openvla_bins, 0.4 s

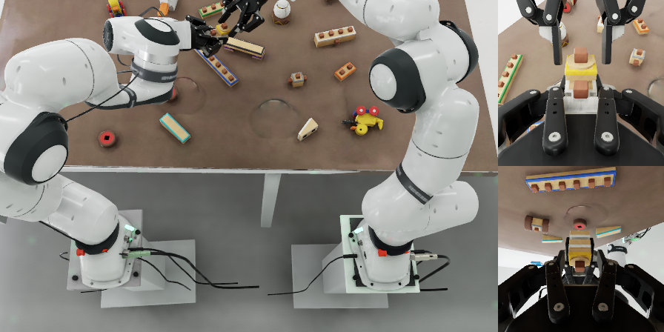R -60 -383 1182, -64 59 49, 54 80 -27, 49. L -81 -364 1204, 70 -21 69, 51 81 -28, 34. Camera 1153, 0 -36 -93

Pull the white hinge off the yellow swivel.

126 128 125 151 165 116 145 128 127 130 128 128 128 0
